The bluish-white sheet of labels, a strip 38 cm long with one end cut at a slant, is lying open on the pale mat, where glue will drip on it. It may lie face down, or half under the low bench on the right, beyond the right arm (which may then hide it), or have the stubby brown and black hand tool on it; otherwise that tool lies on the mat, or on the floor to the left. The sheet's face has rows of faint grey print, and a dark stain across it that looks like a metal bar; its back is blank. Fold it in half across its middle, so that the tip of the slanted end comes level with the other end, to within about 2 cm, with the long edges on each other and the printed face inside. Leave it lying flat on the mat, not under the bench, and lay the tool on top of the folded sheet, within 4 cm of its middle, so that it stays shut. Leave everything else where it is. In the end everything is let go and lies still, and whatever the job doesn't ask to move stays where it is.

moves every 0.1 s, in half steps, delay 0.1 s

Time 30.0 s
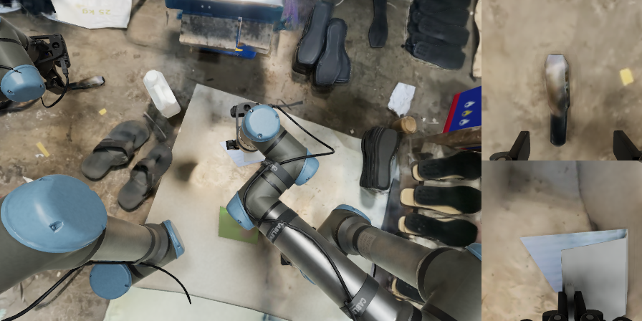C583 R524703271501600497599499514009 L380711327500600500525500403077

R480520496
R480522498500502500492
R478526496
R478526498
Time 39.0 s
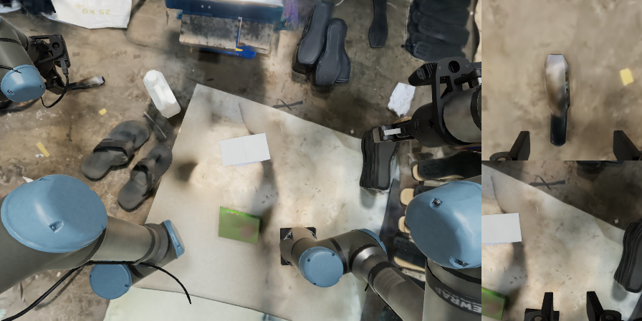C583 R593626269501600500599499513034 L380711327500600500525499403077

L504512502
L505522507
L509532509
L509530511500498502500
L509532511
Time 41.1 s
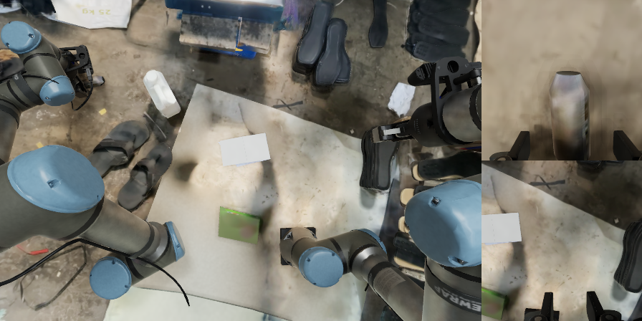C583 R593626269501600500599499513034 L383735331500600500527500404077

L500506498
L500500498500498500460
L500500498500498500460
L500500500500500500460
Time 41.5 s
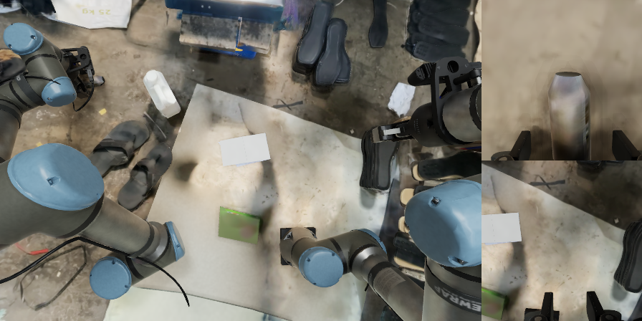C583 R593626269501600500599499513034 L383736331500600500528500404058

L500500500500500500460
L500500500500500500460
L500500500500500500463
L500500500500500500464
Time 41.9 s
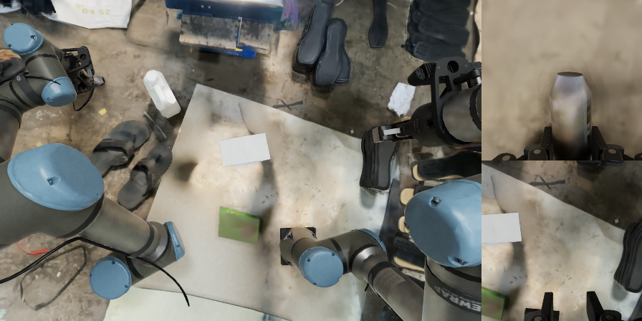C583 R593626269501600500599499513034 L383736331500600500527500404036

L500500500500500500464
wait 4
L500466500
L500434500
L509416495
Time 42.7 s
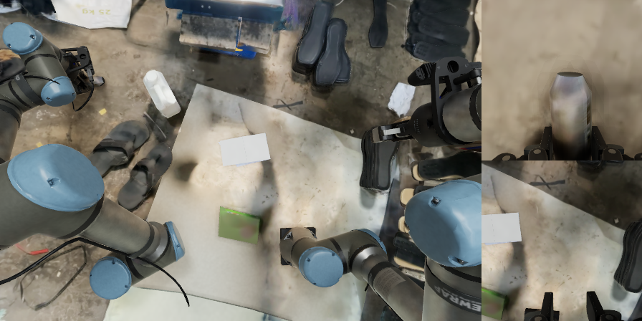C583 R593626269501600500599499513034 L383734331500600499527499404036

L515424490
L537422476
L552414466
L567408457
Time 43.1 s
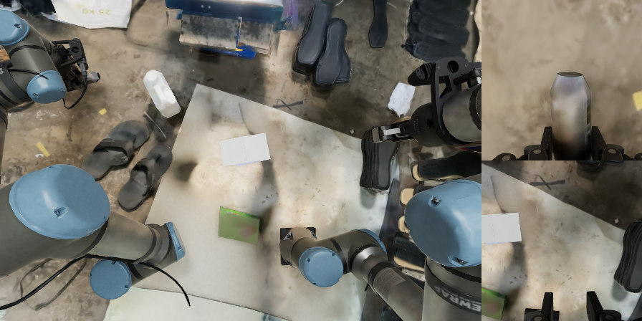C583 R593626269501600500599499513034 L389717327500600499527500404036

L567406457
L569404456
L569402456
L569404456
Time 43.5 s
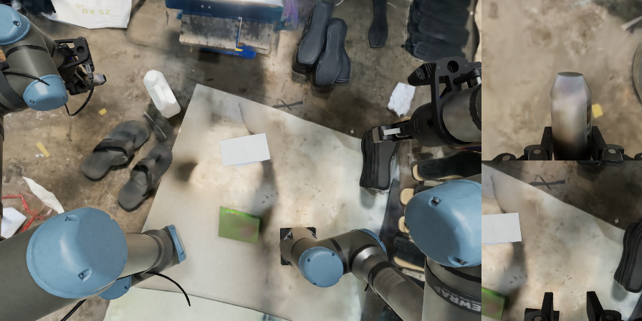C583 R593626269501600500599499513034 L400702320500600500527500404036

L567404455
L567404455
L569402456
L569402458
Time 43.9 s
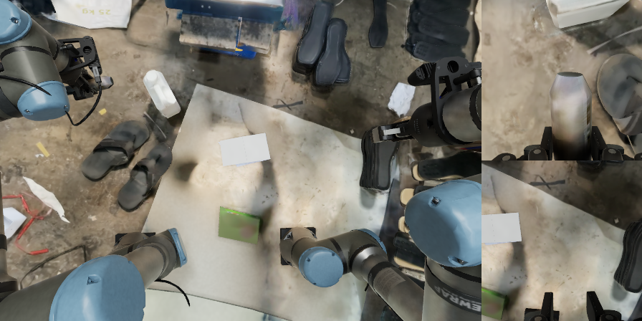C583 R593626269501600500599499513034 L414683311500600499527499404036

L569402456
L567404455
L567402455
L567402455
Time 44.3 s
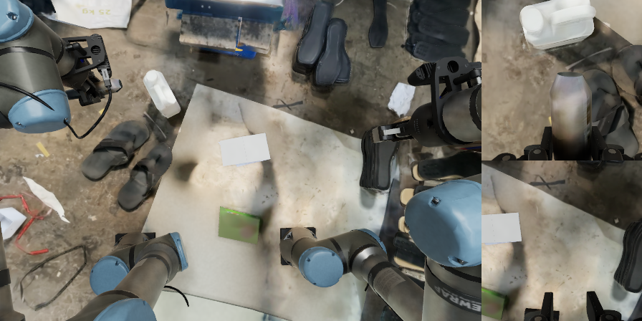C583 R593626269501600500599499513034 L427666303500600499527499404036

L569402456
L569404456
L569404456
L543438473
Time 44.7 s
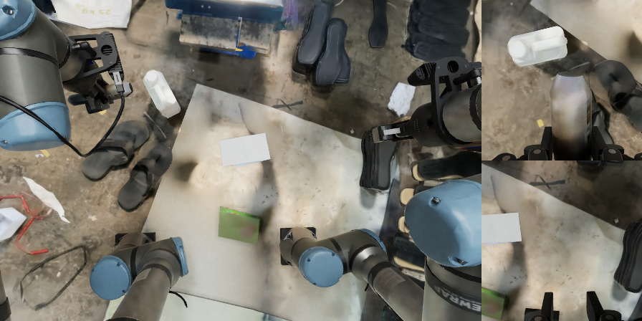C583 R593626269501600500599499513034 L439649294500600499527499404036

L517472488
hold
hold
L509510507
L542540523
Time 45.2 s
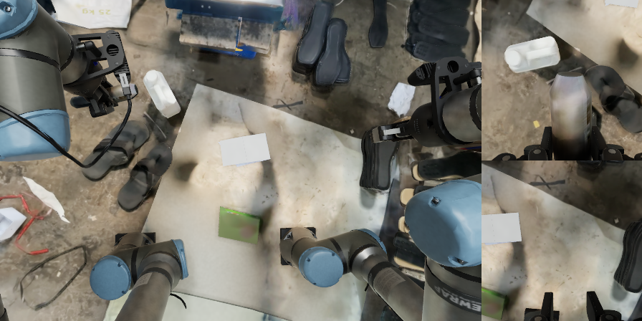C583 R593626269501600500599499513034 L442645293500600500527500404036

L590586542500504500490
L641632550
L684668543500508500490
L721696517500508500490
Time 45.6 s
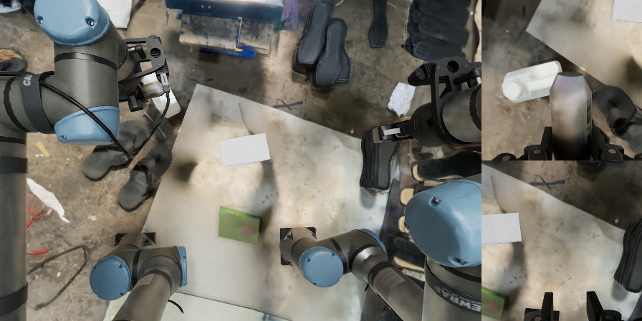C583 R593626269501600500599499513034 L464666301500600500525500403036

L742714479500510500490
L658640474
L653638447498506500490
L660650422500506500490
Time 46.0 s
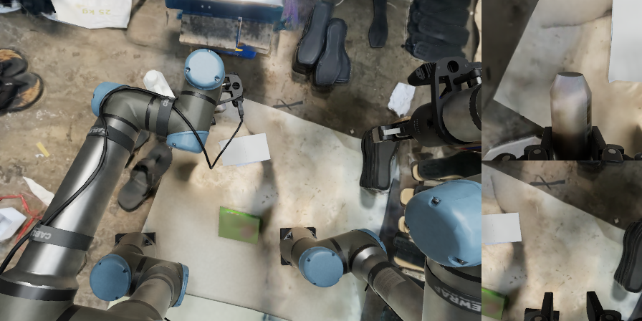C583 R593626269501600500599499513034 L497695298500600500521500402036

L641634425
L614616416
L603608411500504500490
L616626384
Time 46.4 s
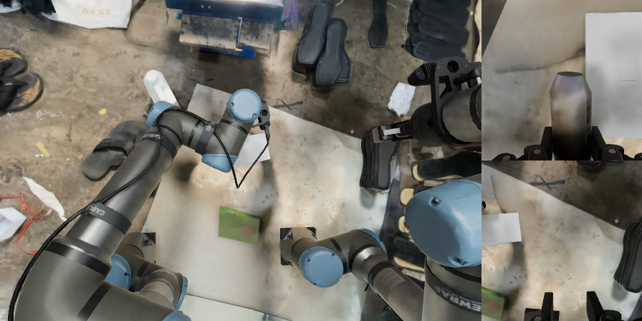C583 R593626269501600500599499513034 L523721281499600500518500402036

L567578425
L528534465
L507510493
L502500498
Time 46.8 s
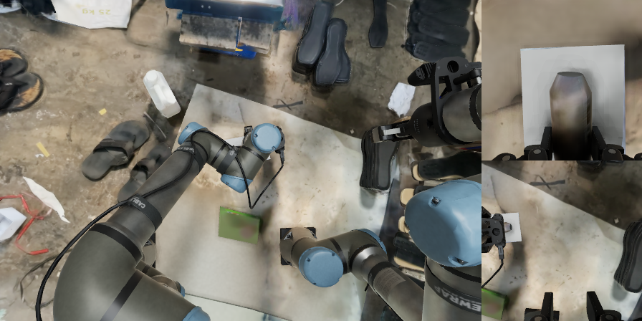C583 R593626269501600500599499513034 L532731272499600500516500401036

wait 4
L500502500
L500504500
L500506500
L500506500
L500506500
L500506500
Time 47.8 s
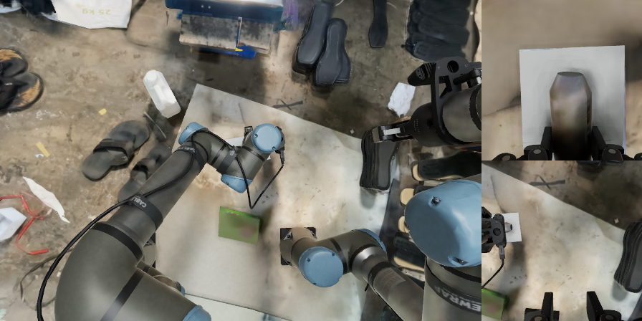C583 R593626269501600500599499513034 L532731272500600500516500401036

L500506500
L498508500
L498506500
L498506498
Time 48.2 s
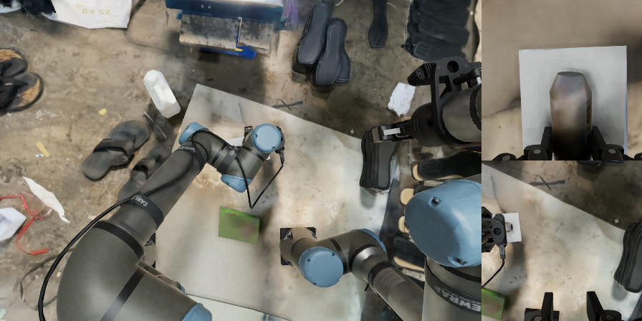C583 R593626269501600500599499513034 L532732272500600500516500401036

L500504500
L500504500
L500504500
hold
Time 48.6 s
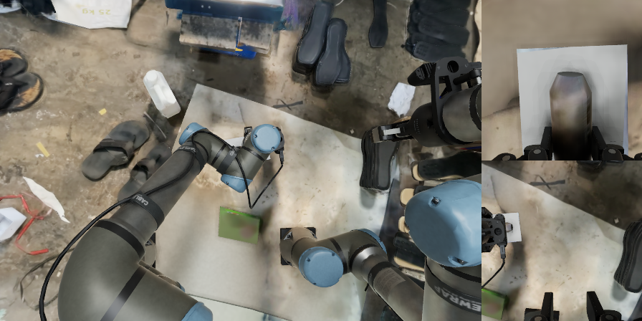C583 R593626269501600500599499513034 L532733272500600500516500401036

L500504500
L498504500
L498504500
L500504500
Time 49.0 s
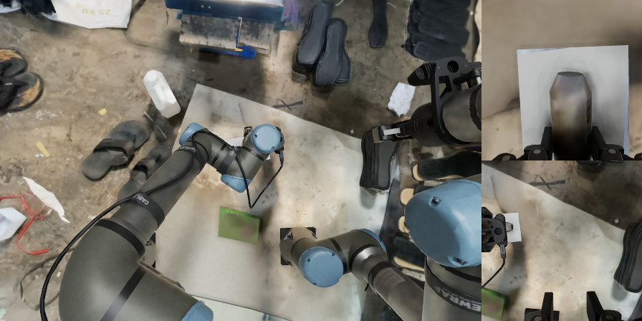C583 R593626269501600500599499513034 L532733272500600500516500401036

L500504500
L500504500
hold
L500504500
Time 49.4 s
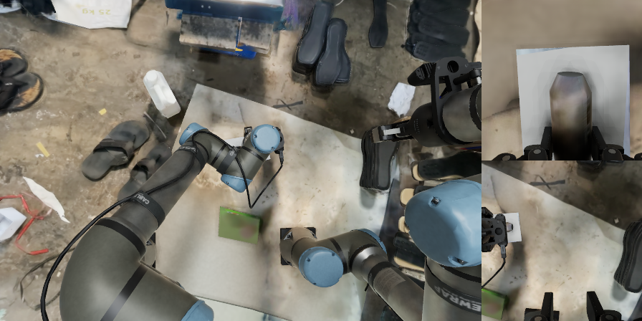C583 R593626269501600500599499513034 L532734272500600500516500401036

L500504500
L500500500
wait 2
L500496500
L502494500
L502492500
L502494502
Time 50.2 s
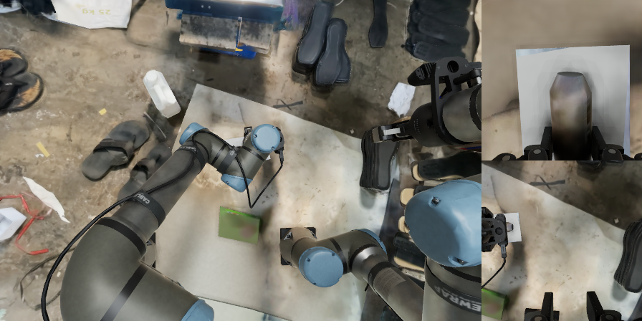C583 R593626269501600500599499513034 L532734272499600499516500401036

L502494502
L502496502
hold
L500498500500500500538
L500498500500500500538
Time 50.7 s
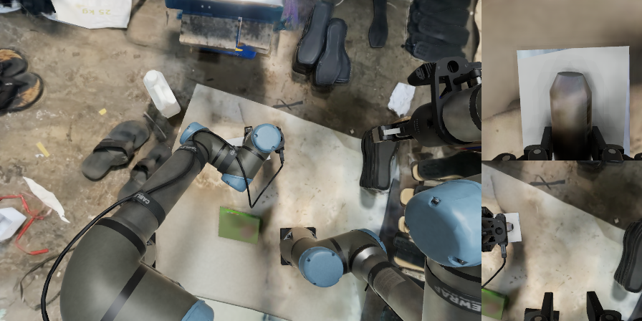C583 R593626269501600500599499513034 L532734272499600500516500401036

L500498500500500500538
L500498500500500500528
L500500500500500500516
hold
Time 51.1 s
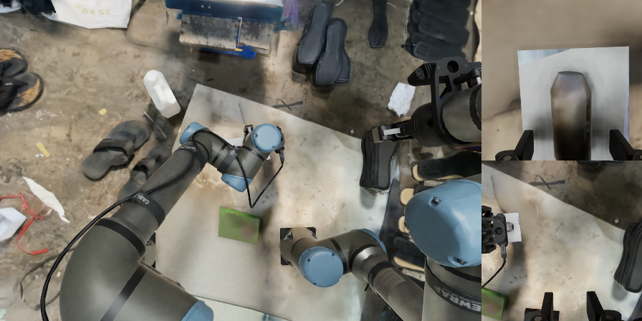C583 R593626269501600500599499513034 L532733272499600500516500401074

hold
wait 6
L500468500
L500434500
L492410499
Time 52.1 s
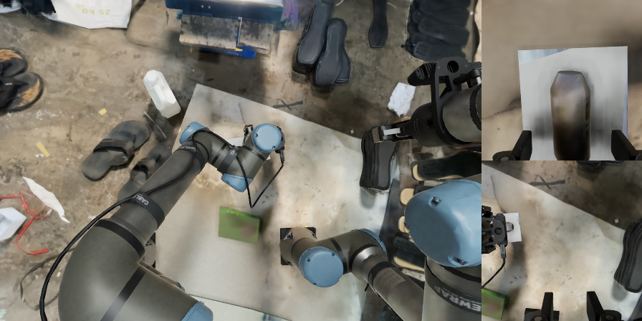C583 R593626269501600500599499513034 L532728272499600499516500401074

L484412498
L460414497
L444414496
L426412494
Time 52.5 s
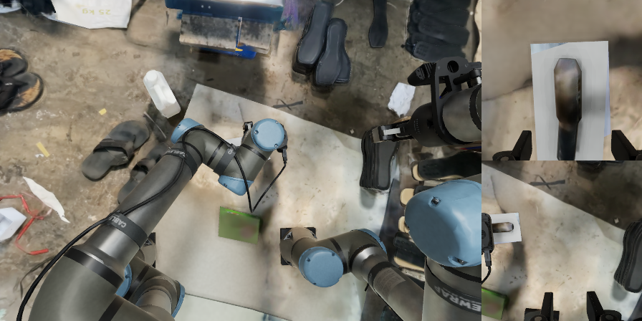C583 R593626269501600500599499513034 L528715271499600500516500401074

L422410491
L420406493
L421406491
L421406491
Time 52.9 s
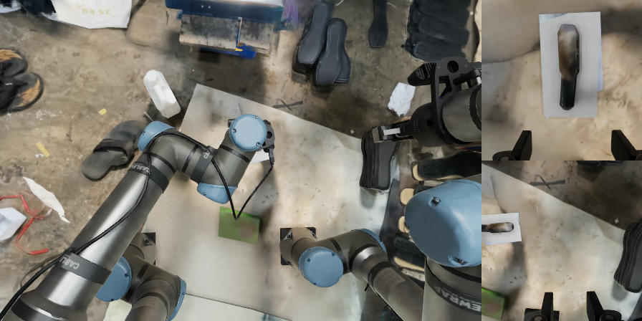C583 R593626269501600500599499513034 L513696270500600499516500401074

L419406491
L448440496
L478472500
hold
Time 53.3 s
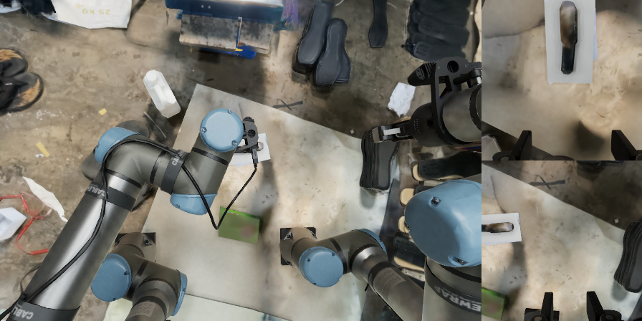C583 R593626269501600500599499513034 L502685269500600500516500401074

hold
hold
hold
hold
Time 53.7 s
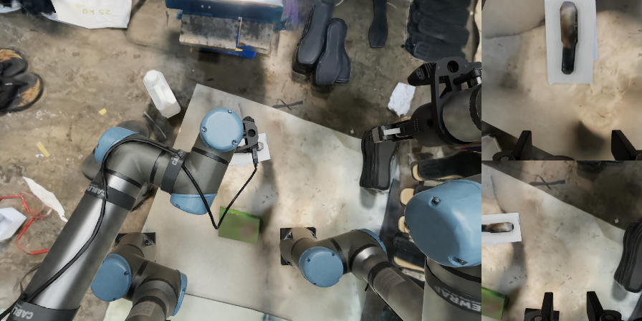C583 R593626269501600500599499513034 L502684269500600500516500401074

hold
hold
hold
hold
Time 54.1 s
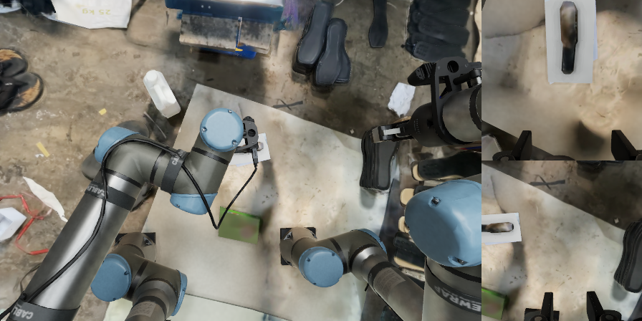C583 R593626269501600500599499513034 L502684269500600500516500401074

hold
hold
hold
hold
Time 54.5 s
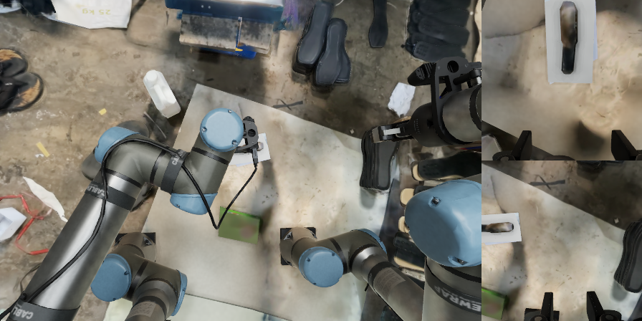C583 R593626269501600500599499513034 L502684269500600500516500401074

done
